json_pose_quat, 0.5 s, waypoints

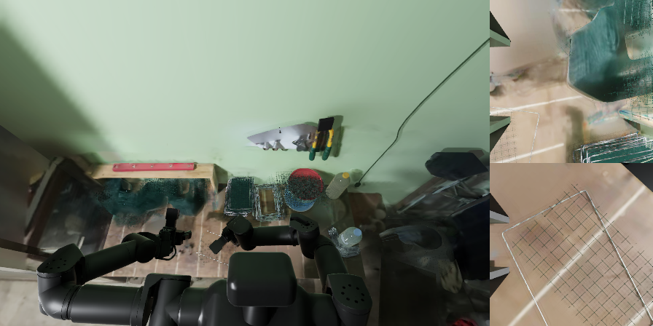R 294 108 44, -4 4 -100, 70 71 0, 45. L 291 343 175, 42 -5 -91, -10 -100 1, 70. Camera 21 23 1329, 49 3 -87, 4 -100 -1
{"right": {"position": [0.294, 0.108, 0.044], "rotation": [0.026, -0.378, -0.925, -0.009], "gripper": 0.045}, "left": {"position": [0.291, 0.343, 0.175], "rotation": [0.014, 0.975, -0.048, 0.215], "gripper": 0.070}}

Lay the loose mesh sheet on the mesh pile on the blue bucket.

{"right": {"position": [0.292, 0.108, 0.014], "rotation": [0.026, -0.377, -0.926, -0.009], "gripper": 0.044}}
